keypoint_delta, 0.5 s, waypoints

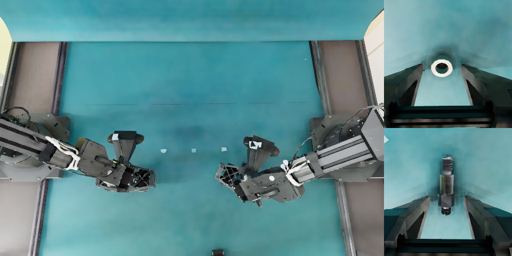R 153 788 70, 7 98 19, 93 0 -37, 40. L -166 789 60, -1 100 0, 100 1 -1, 46. Camera 808, 1 96 27, 100 -1 0

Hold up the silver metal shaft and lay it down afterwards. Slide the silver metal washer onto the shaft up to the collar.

R500500500505500498496500502 L501502503494499500503499499
